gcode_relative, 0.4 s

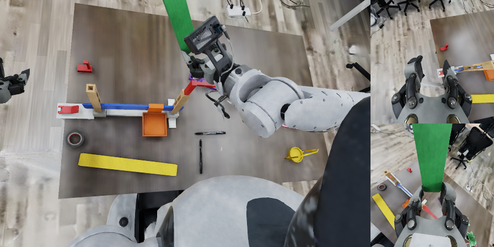R 444 55 432, 76 46 -45, 61 -75 27, 44. L 434 490 270, 82 -16 -56, -19 -98 0, 47. Camera 141 208 875, 24 -26 -94, -6 -96 26

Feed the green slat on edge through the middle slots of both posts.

T1 G91 G1 X19.6 Y-43.0 Z-7.1 A-0.8 B-4.0 C-5.7 S0.0
